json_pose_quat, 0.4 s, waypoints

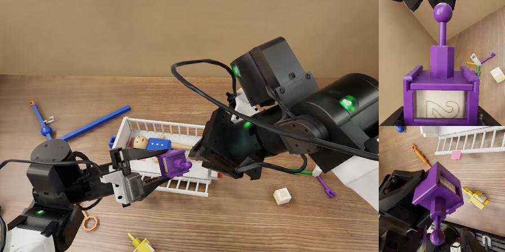R 243 3 309, 18 62 -76, -18 -74 -65, 26. L 260 72 247, 35 -93 -6, -74 -24 -63, 42. Camera 7 -5 703, 60 6 -80, 5 -100 -4
{"right": {"position": [0.243, 0.003, 0.309], "rotation": [0.341, -0.932, 0.115, -0.056], "gripper": 0.026}, "left": {"position": [0.260, 0.072, 0.247], "rotation": [0.180, 0.428, -0.590, 0.661], "gripper": 0.042}}

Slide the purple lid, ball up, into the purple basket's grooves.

{"right": {"position": [0.237, 0.003, 0.317], "rotation": [0.355, -0.928, 0.100, -0.052]}, "left": {"rotation": [0.180, 0.428, -0.589, 0.661], "gripper": 0.030}}
